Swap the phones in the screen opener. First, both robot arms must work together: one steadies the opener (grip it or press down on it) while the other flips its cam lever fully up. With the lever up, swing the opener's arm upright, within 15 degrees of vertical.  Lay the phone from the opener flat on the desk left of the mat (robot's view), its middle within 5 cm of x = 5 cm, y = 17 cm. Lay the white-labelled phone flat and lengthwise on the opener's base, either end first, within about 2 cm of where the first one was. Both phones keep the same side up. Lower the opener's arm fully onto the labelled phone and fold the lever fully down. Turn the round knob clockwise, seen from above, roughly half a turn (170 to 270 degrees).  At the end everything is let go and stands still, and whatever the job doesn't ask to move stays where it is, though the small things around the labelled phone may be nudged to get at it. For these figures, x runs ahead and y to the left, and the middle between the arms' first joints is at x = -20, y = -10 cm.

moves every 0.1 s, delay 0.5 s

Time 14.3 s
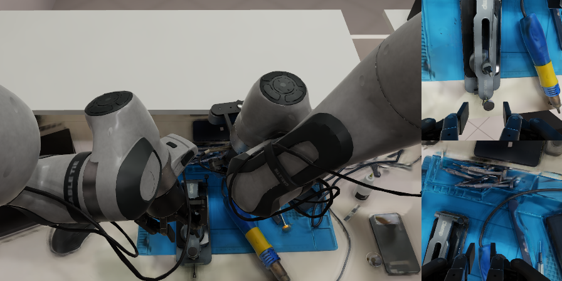C549 R513681381483596523596510527017e567539298 L487678342524597493597477505049e427534275

R515503502506495500500 L502502497503500506500
R513504502505496500500 L503502498503499505500
R504501500503497500500 L501502500502499503500
R506502500504497500500 L501502500502500503500
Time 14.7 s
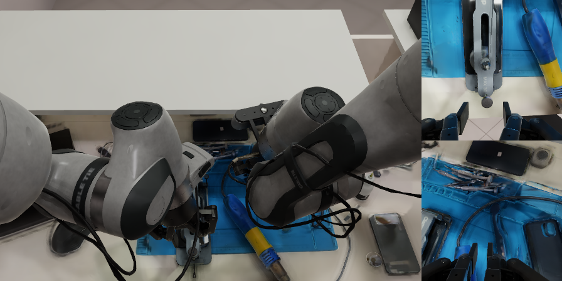C549 R520682383478592531592509538018e570539299 L487679340515599498599486505049e428534274

R507502501505496499500 L502502499502500504500
R508504501506495499500 L502501499503500505500
R508504501506495499500 L502501499503500505500
R507502501506496500500 L501501500503500504500
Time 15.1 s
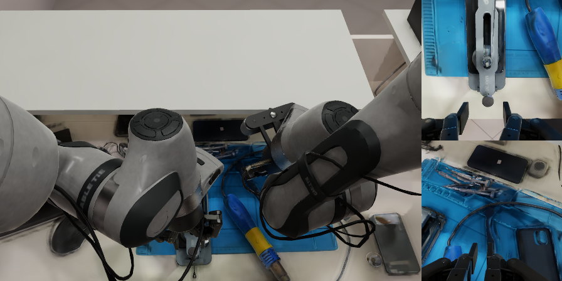C549 R524682384475589537589507544018e573540302 L488680339507600501600492505049e429534273

R504502499503498500500
R501501498
hold
hold
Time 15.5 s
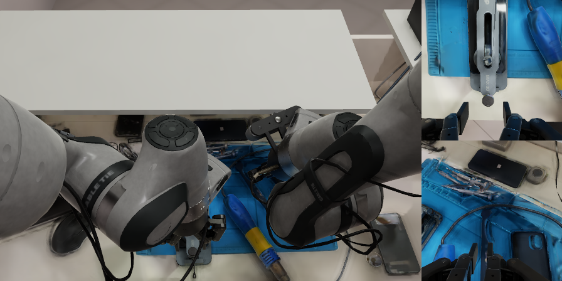C549 R527683385473586543586502550018e574541305 L488680338502600504600498505049e430534273

R502501499
hold
hold
hold
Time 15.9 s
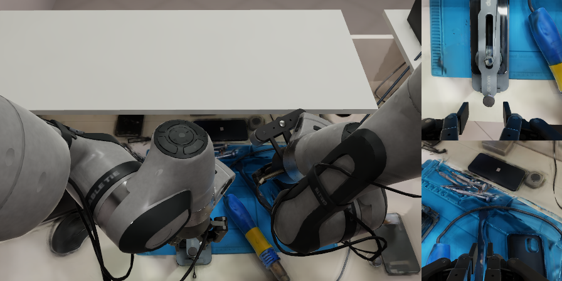C549 R528683385472585545585501552018e575542307 L488680338500600506600500505049e430534273

hold
hold
hold
hold
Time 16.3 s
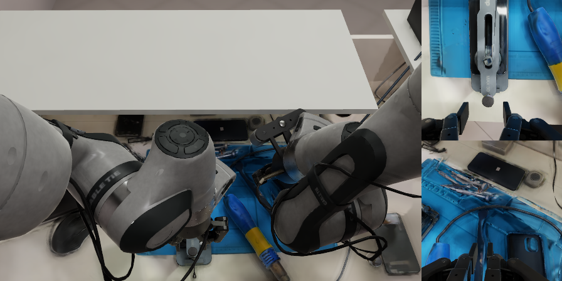C549 R528684385473585545586500552018e574542306 L488680338500600506600500505049e431534274

R500500499497499497500 L501509500
R499501497495499494500 L502518500
R498500497492498493500 L502521500
R496501495491497493500 L501516502
R500502497491495495500 L500506502500500500460
R497501498492494497500 L500503501500500500460
R497502498495493502500 L500501500500500500460
R497503500497493505500 L500501500500500500464
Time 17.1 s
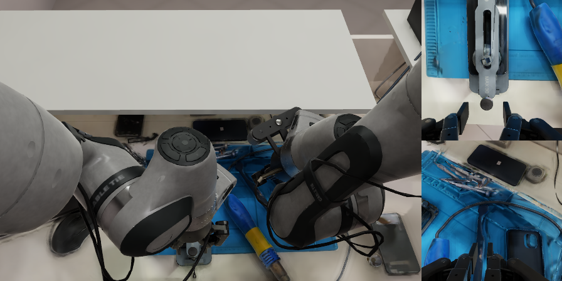C549 R527684383478590538584498554018e573540303 L489686338500600506600500505049e433535278

R495503500500493510500 L500500500500500500473
R495503501502493512500 L500499500500500500481
R496503504505494516500 L500493501502500500481
R497505504506494517500 L500487503503500500481
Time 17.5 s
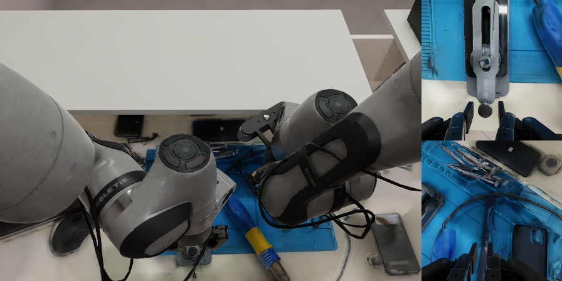C549 R527685382480594526580500561018e576540302 L489688338500600506600500505027e434535282

R496505508508495518500 L500473506507500500490
R497506510509497518500 L499465509509500501490
R498503507506499511500 L498475505507499501490
R498502508505499509500 L498479507505499501490
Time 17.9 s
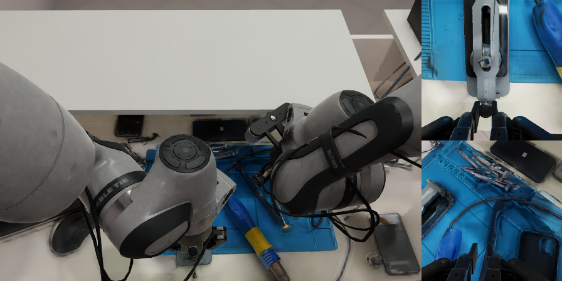C549 R526686382463589525572511568018e593547309 L489688338500600506600500505020e433535280

R497500513507499509500 L499476513505500500490
R496502514508500512500 L499468518507500500490
R501506515509501512500 L497468519505500501490
R500501518509502510500 L498473520504500501490
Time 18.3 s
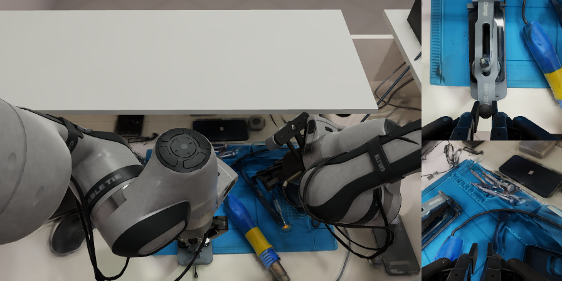C549 R525690384442575531565520573018e617563317 L489677341499599516600500505020e429534270

R496501520508502509500 L498474523503500501490
R498501512505501505500 L498474525504501500490
R501499505 L498476526504501500490
R502496501 L498480524503500500490
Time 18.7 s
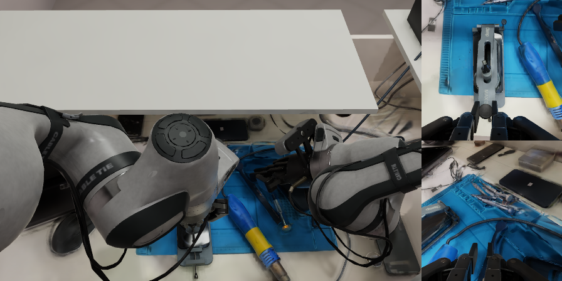C549 R524691389433564538562521575018e630580320 L489667347499597524600499506020e426534263

R500496501 L498482524493500500490
R500498501 L499483527483500500490
R500498502 L500483533478501499490
L502485533479501499490
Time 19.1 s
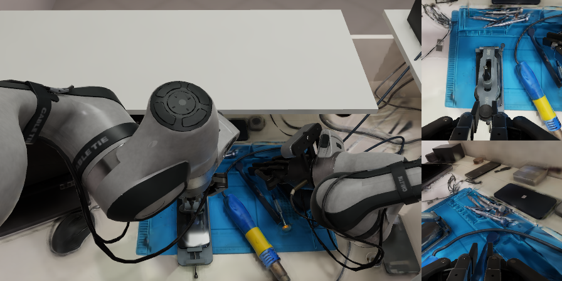C549 R524692393429556543562520576018e637593320 L488657357499596528600499505020e425534262

L502489530480500498490
L501491531480500498490
L501495531480501498490
L501497528482501499490
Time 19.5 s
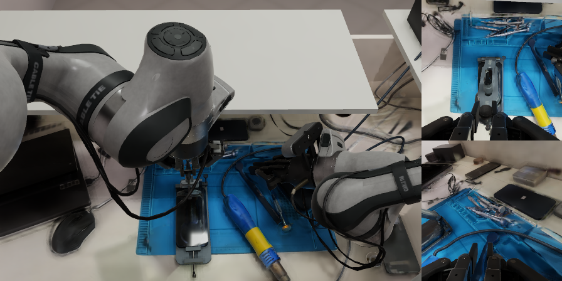C549 R523691393429556543562520576018e636592320 L487651369499599511600501506019e427534272

L502499517489501499490
L502501513491501499490
L502502512491500499490
Re504503497 L501502512492500499490
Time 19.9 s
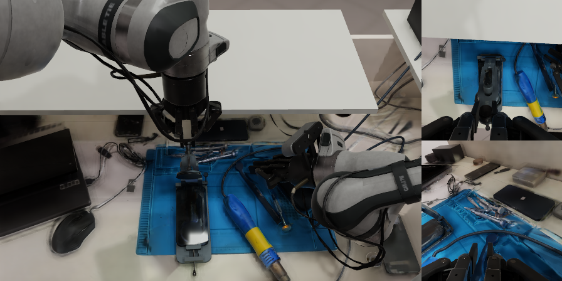C549 R523691394429555543562520576018e636592320 L486648382501598482600500506019e432538293

Re504503497 L502502509494500499490
L503502504496501500490
L502502503497501500490
L502502502
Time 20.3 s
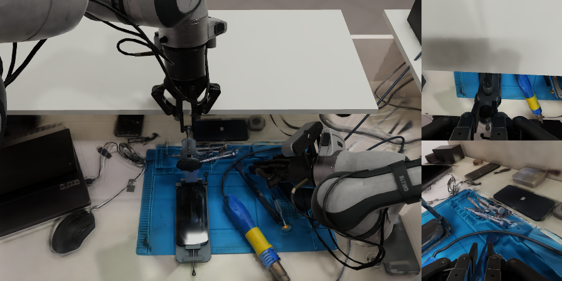C549 R523691394429555543562520576018e637592320 L486647388502595468600500506019e435544307

L502502499500500499526
L502502499500500499526
L502498501500500499526
L501493502500500499517
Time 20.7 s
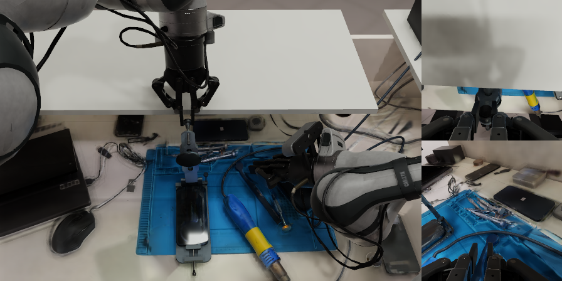C549 R523691394429555544562521576018e638593319 L486648392502592461600501506019e437549314

L500490503500500500508
L500491501
L500492501
L500493502
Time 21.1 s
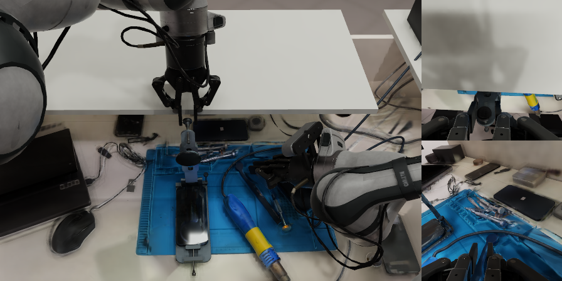C549 R523691394429555543562520576018e637593319 L486648392502592461600500506037e437549315

L500496501
hold
hold
hold
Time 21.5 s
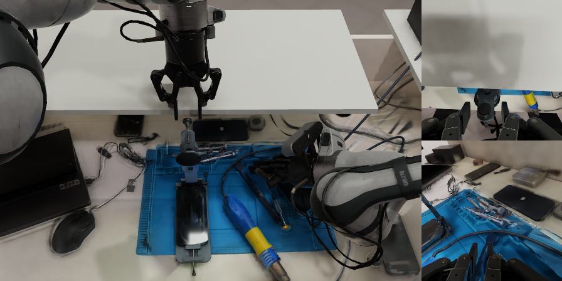C549 R523691394429555543562520576018e637593319 L486645393502592462600500506045e437549315

hold
hold
hold
hold
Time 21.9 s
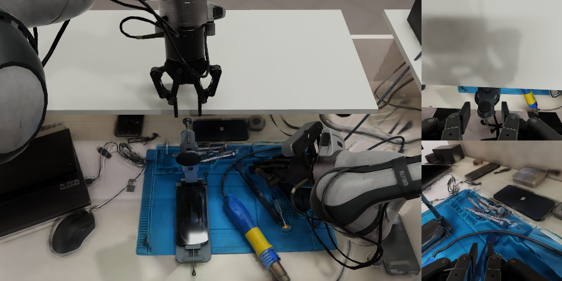C549 R523691394429555543562520576018e637593319 L486644394502592462600500506045e437550315

R498501506502502501500 L500502494504500501540
R496501513505504503500 L500504489508500503540
R494503524508504505500 L502507478514501505540
R493505530509503506500 L503509473516501505532
R495504535508502505500 L503514472517501505524
R494503535508501503500 L501517474517501504515
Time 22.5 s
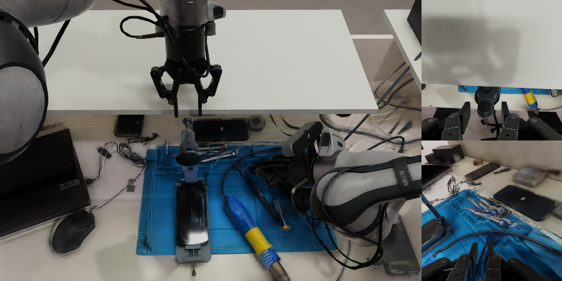C549 R524691394429555545563520575018e638596320 L486644393502593463600500506048e437548312

R494501525505501502500 L500513483512500503506
R493502526504500501500 L501515482511500502500
R493502529504499499500 L500518484513501503500
R494503529504499499500 L502520481513501502500
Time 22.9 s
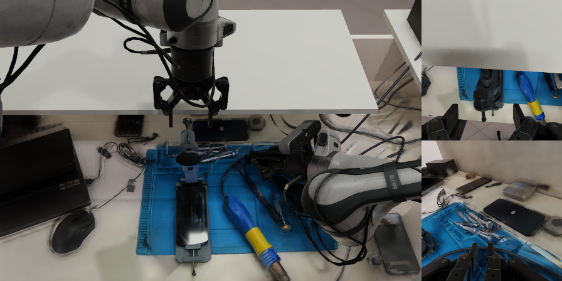C549 R521692406428544554565516574018e638608322 L488647384494598483600507505084e435541299

R492506529503497498540e490514510 L501522481512501501500
R491507529503496498540 L499524486513501501500
R496506527502497498540 L500523487511500501500
R495508523501496498540 L501525486509500500500
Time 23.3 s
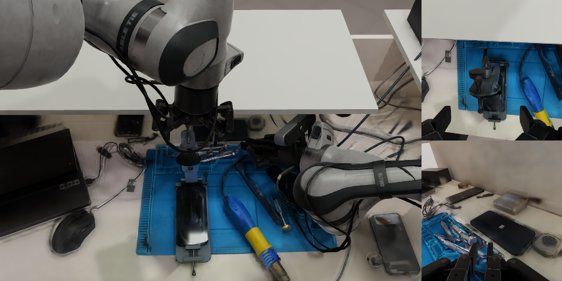C549 R519692417428539557565511575018e636618325 L488654377490599501599510505090e433536288

R492510519501494497540 L498526492510501499500
R495510519501495497540 L499526491508501499500
R496511515501495496530 L499529491507501498500
R493510509501495495521 L498526497506501498500
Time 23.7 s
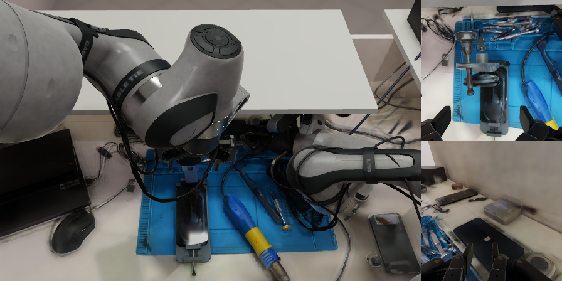C549 R517694429427539556563506578040e632623328 L489664369488598518599511506090e432535282

R496510509500496496511 L499527495505501497500
R498505505500498498500 L499523496503500497500
L499515501504500497500
L499516499503501498500
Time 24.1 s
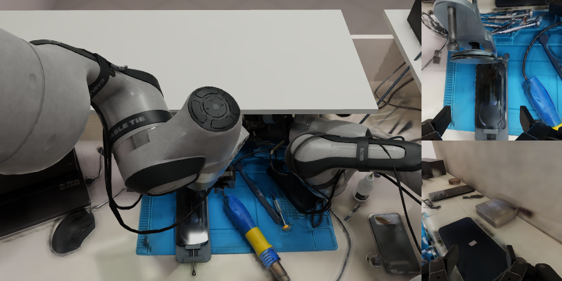C549 R515698435425541551557502582078e629626331 L488673366489595529599510506090e433536284

L500516497501501498500
L500509500
L500506500501500498500
L500507499501500498500
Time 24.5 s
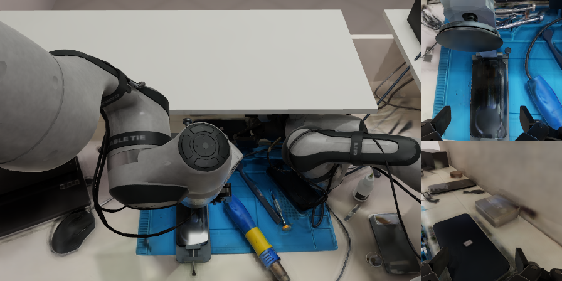C549 R514700438424544548554500584089e627626333 L488683364493593535600506506090e435537290

L500508499501501497500
L501509499
L500507500501500498500
L501506499
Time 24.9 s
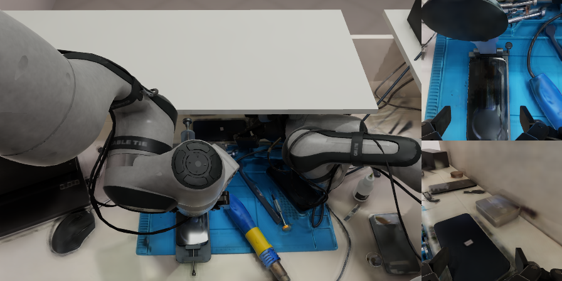C549 R514700438424544548554500584089e627626333 L487687364494593536600504506090e436539294

L501503499
hold
hold
hold
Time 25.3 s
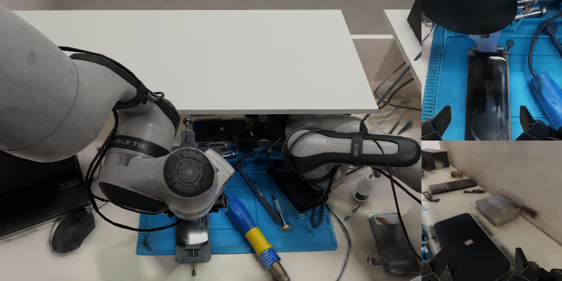C549 R514700438424544548554500584089e627626333 L487691364497593537600501505090e436540297

hold
hold
hold
hold
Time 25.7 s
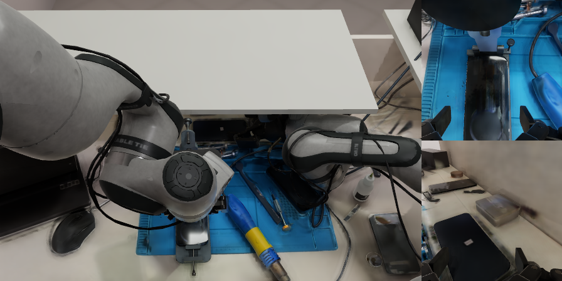C549 R514700438424544548554500584089e627626333 L487691364497593538600501505090e437540298

R501502496499496499500 L499507506
R502504493498492498500 L498514512
R503504496498492498500 L500521513
R501503500499494498500 L502522509500500499500
R495504501500497499500 L502515505
R495504502 L501510504
R497504501 L501505502
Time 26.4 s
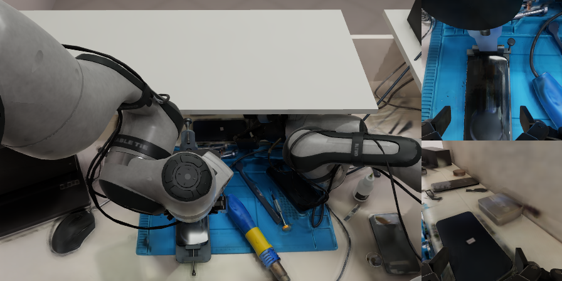C549 R514702436422546543549500587089e628626332 L487694366497593538600501505090e438542301

R499503500e497494504 L501503501
R499503499500499499460e497492504 L501501501500500499460
R499503499500499499460 L501501501500500499460
R501502499500500499460 L501501501500500500460
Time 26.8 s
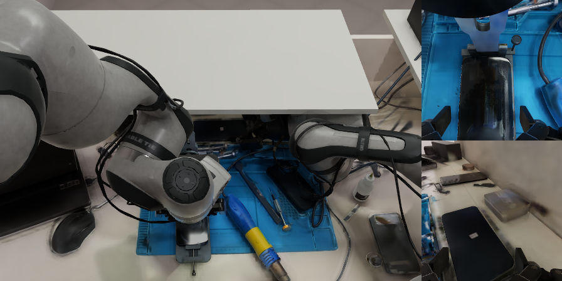C549 R513703436421548539544501590089e628626332 L487701368498593537600500505090e441546308

R502502499500500500460 L501501501500500500460
R502502499500500499460 L501497500500500500460
R501502499 L500494500500500500460
R501502499 L500488499500500500460
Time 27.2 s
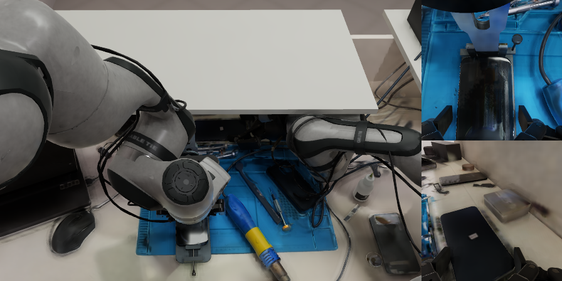C549 R512703437421548538544500590084e627626333 L487701368499593537600499505077e441546309

R501502499 L500484498
R501502499 L499488498
L499491498
L499493498
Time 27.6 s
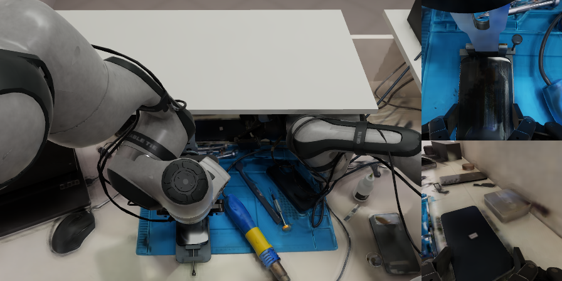C549 R513703437421548538544500590084e627626333 L487701368499593537600499505072e441546308

L500490498
L499490498
L499492498
L499492498
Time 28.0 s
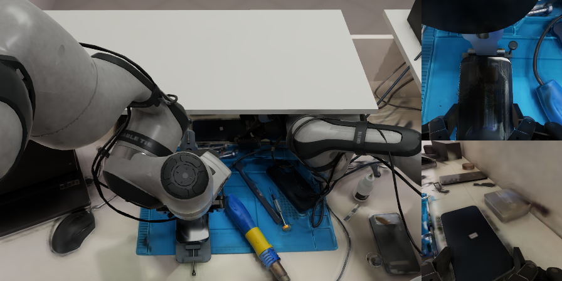C549 R513703436421548538544500590084e627625333 L487697368499593537600499505072e439543304

Re498494503 L499493498
Re498494503 L499495499
L499498500
R498502500
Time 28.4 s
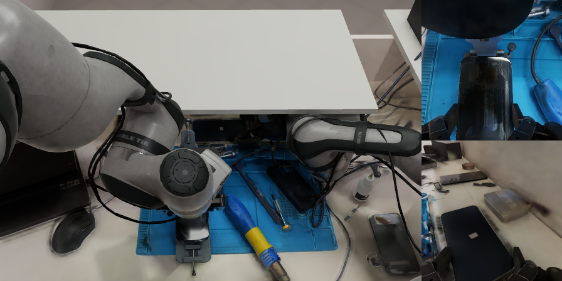C549 R513703436421548538544500590084e627625333 L487694367499593537600499505072e438542302

R498502500
R498502500
R498502500
R498502500
